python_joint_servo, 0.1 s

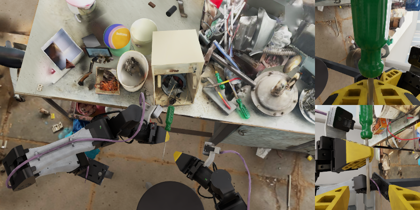R joints 50 50 30 2 -20 70, 160 -30 220, 31 90 -29, 14 -35 -93, 44. L joints -40 63 45 -17 30 -67, 200 37 205, 23 -83 -50, 6 -50 86, 5. Camera 29 -7 1267, 24 10 -97, 40 -92 0
right.servo_j([0.871, 0.866, 0.525, 0.028, -0.349, 1.214])
right.gripper.move(0.044)
left.servo_j([-0.695, 1.099, 0.780, -0.299, 0.515, -1.161])
left.gripper.move(0.005)

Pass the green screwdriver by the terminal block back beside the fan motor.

right.servo_j([0.902, 0.893, 0.523, 0.063, -0.315, 1.226])
left.servo_j([-0.695, 1.099, 0.780, -0.302, 0.517, -1.160])
left.gripper.move(0.000)
